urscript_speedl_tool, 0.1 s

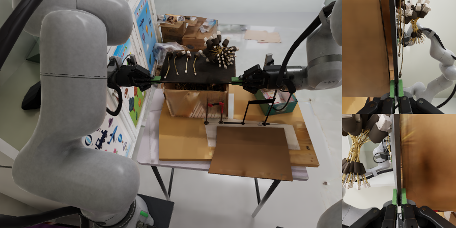R 176 551 601, -99 6 15, 6 100 1, 4. L -127 539 640, 98 6 -18, 5 -100 -3, 3. Camera 710, -10 76 64, 99 13 0

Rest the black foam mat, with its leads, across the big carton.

speedl(in_tool([0.003, -0.005, 0.002, 0.00, 0.00, 0.00]), a=5) # right
rq_move(255) # right
speedl(in_tool([0.001, 0.006, 0.000, 0.00, 0.00, 0.00]), a=5) # left
rq_move(255) # left
